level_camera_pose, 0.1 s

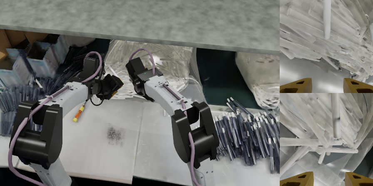R 87 751 549, 43 75 51, 51 -66 55, 27. L -94 753 556, 47 72 50, 65 -67 35, 28. Camera 859, 0 82 58, 100 0 0
R522688387543575551551434555027 L476688389547572550565433535028

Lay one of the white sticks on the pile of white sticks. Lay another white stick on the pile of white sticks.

R522687385543574551550433554028 L477689389548572550566433535028
